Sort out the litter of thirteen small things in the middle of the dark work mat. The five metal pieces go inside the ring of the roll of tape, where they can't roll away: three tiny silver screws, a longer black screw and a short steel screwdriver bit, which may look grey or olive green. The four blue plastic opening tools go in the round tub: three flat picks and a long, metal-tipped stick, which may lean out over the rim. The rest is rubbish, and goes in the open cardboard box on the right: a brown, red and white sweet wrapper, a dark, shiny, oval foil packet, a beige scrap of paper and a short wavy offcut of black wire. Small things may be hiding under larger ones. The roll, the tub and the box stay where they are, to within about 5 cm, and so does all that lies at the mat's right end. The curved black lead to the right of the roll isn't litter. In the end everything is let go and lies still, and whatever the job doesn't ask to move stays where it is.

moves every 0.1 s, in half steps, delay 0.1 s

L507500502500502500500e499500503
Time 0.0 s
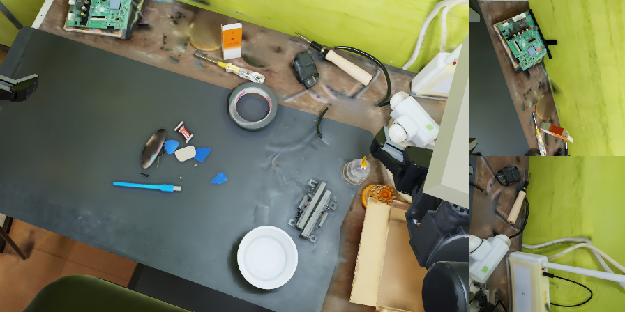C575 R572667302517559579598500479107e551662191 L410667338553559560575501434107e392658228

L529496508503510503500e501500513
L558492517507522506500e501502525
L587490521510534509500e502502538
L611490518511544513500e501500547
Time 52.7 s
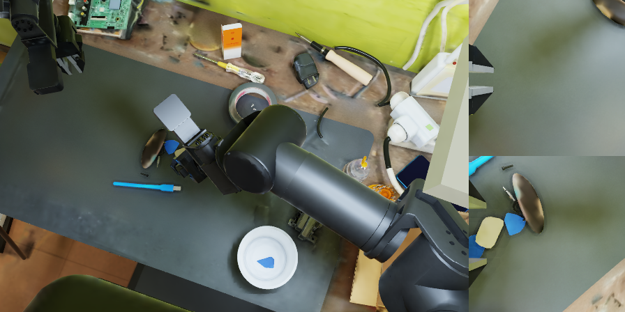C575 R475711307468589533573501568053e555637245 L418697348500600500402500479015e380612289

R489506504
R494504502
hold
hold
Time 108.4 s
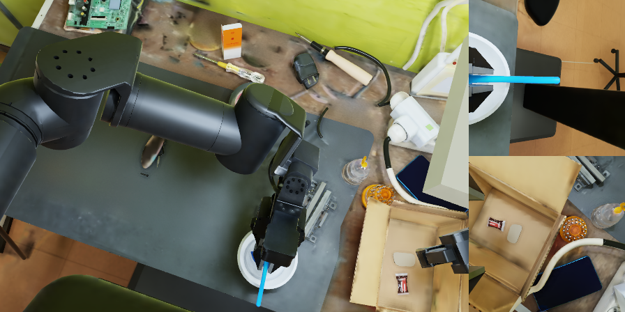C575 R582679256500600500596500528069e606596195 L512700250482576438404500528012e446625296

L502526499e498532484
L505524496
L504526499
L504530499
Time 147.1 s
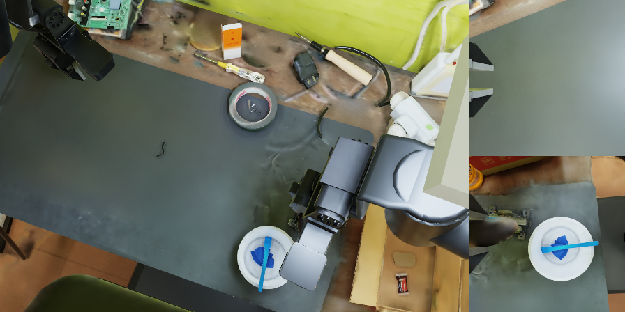C575 R531679272500600501409500542028e598595226 L423698346500600500437500422020e375605286

R568498476500492500490
R567498479499494498490
R567498479499496498490
R568498481500494500490
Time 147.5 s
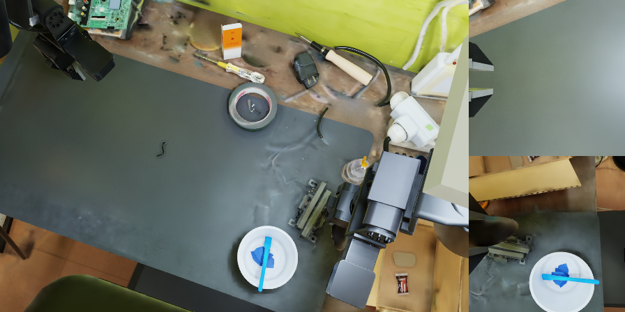C575 R544678268500600501407500537028e602592215 L423698346500600500437500422020e375605286

R567498479500494500490
R567498479500494500490
R569498478500494500490
R566498482500496500490
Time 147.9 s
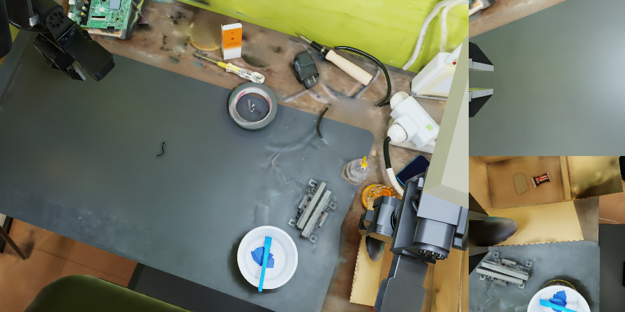C575 R558677263500600501405500531028e605591205 L423698346500600500437500422020e375605286

R566502482498496501490
R569506478498494501490
R567508479500494500490
R559524480
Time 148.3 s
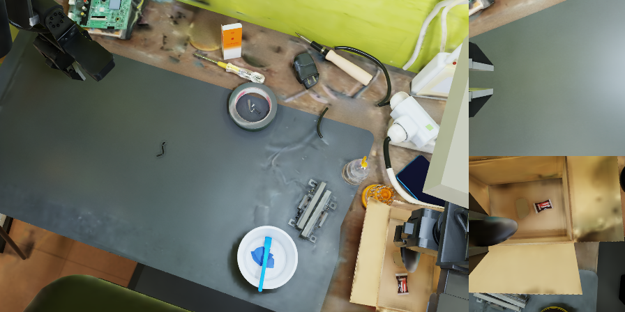C575 R571678259500600500404500526028e606590197 L423698346500600500437500422020e375605286

R553540482500496500490
R540540483
R523550487
R514566491
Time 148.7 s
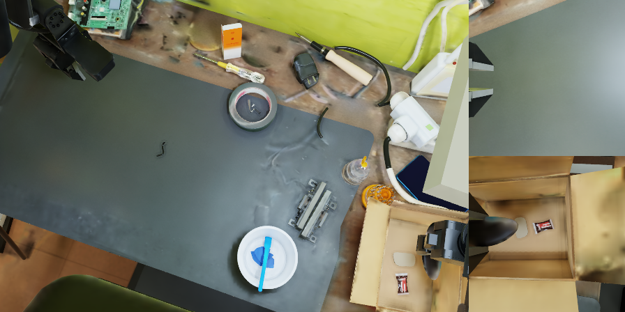C575 R581684257500600502403500524028e606592194 L423698346500600500437500422020e375605286

R508570488496498501490
R505570490
R500574494
R496572491
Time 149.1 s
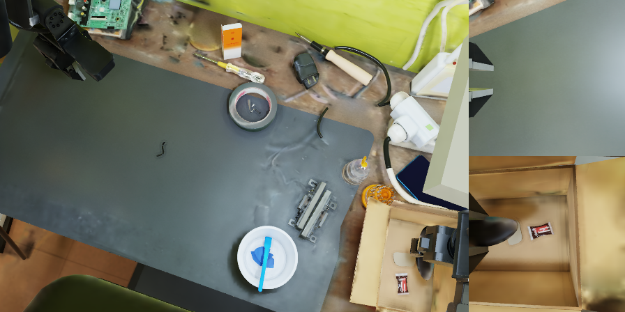C575 R583697257500600502403500523028e606595198 L423698346500600500437500422020e375605286

R498574490
R499576492
R498572490
R498540490497500499514
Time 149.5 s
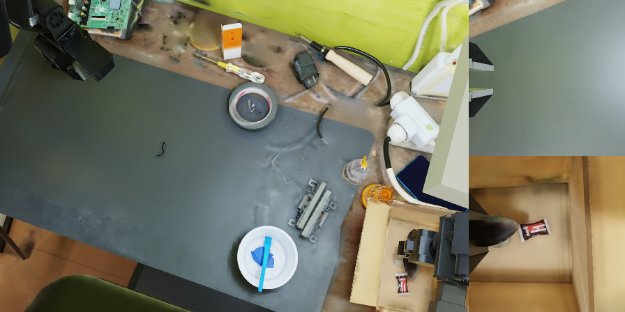C575 R582712256500600501403500523028e605599203 L423698346500600500437500422020e375605286

R499514492497500499512
R499462496498500501510
R499420496
R503398507502500499506
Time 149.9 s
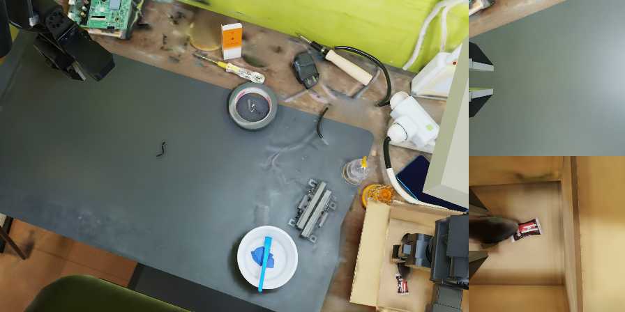C575 R582710254500600499403500523038e605599203 L423698346500600500437500422020e375605286

R501398508504500499506
R500398506503500501505e504478460
R500398506
R501398508
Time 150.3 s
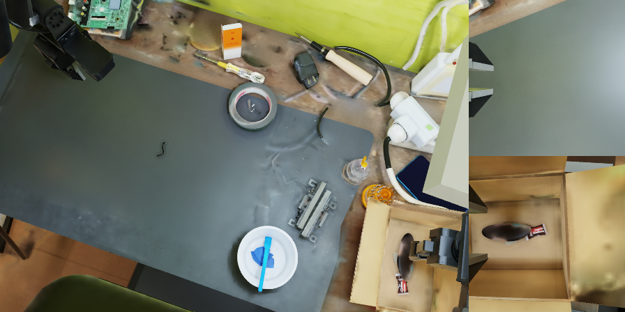C575 R582687255500600499403500524044e606593194 L423698346500600500437500422020e375605286

R500400506
R502438506
R502480506
hold
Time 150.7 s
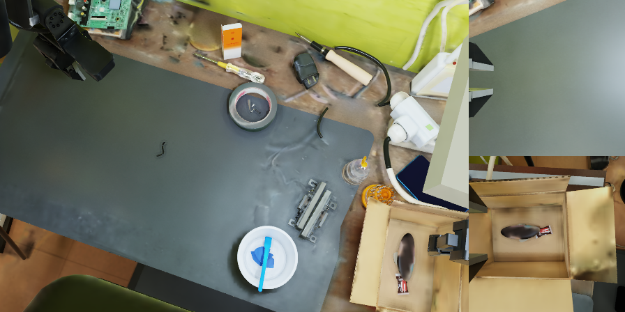C575 R582674255500600500403500524044e606590191 L423698346500600500437500422020e375605286

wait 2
R474500510505514502500
R448498522508530505500
R437500520507536508500
R436502518507536508500
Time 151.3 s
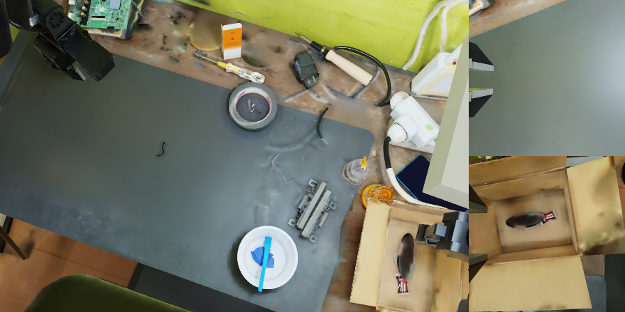C575 R576674259498600505407496538044e606591189 L423698346500600500437500422020e375605286

R434502518507536508500
R432502519508536510500
R434502518506536511500
R432504519504536511500
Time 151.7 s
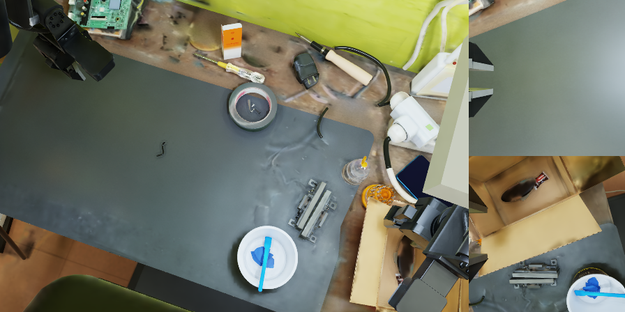C575 R562673265494599514424487564044e606592189 L423698346500600500437500422020e375605286

R431506520505534513500
R431508520507534512500
R432512519505534513500
R430516518504532516500
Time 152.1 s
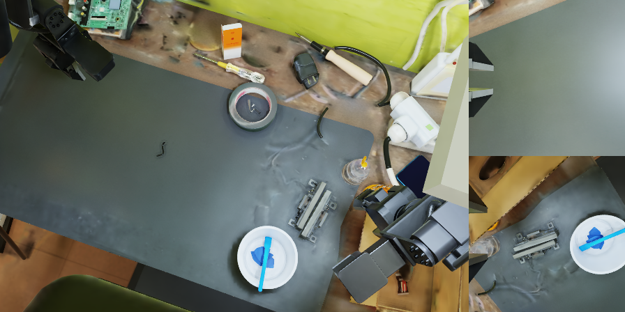C575 R551674270491598520443479579044e606594194 L423698346500600500437500422020e375605286

R431518522506534515500
R431520522506534515500
R430524518504532516500
R432526519502532516500
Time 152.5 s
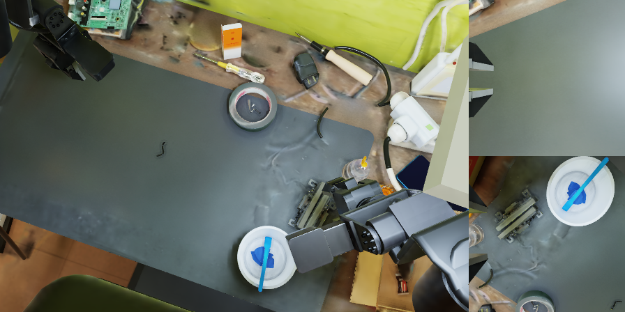C575 R538677275487595528468470590044e604600205 L423698346500600500437500422020e375605286

R431528520503532518500
R431530522503532518500
R431532520503532518500
R434530523503534518500
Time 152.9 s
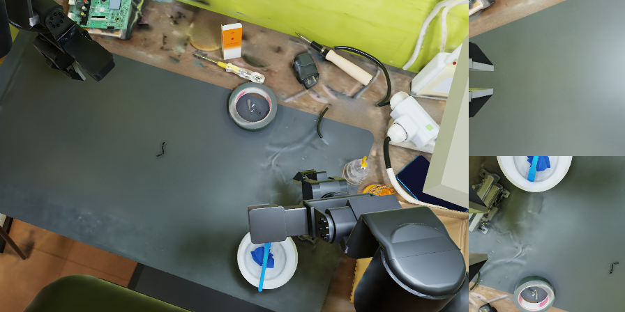C575 R526683280483593534494465593044e598612217 L423698346500600500437500422020e375605286

R433532521501532521500
R433532521500532522500
R437534520500534522500
R434532523500534523500
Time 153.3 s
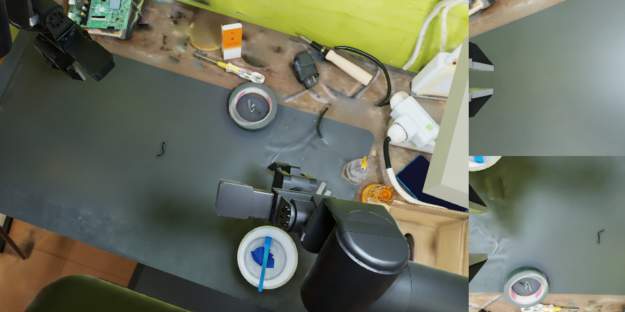C575 R513688286480589541521463591044e586630221 L423698346500600500437500422020e375605286

R435534520498532524500
R437532520498532524500
R441532518498532522500
R441534518498530522500
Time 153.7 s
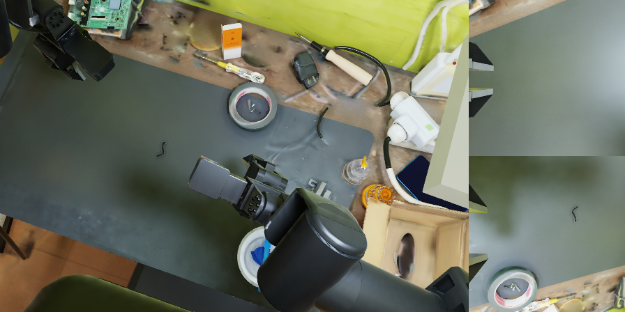C575 R501693291476585547546468582044e571648218 L423698346500600500437500422020e375605286

R444532517498528522500
R446532516498528522500
R449528517498526522500
R450528515497524520500
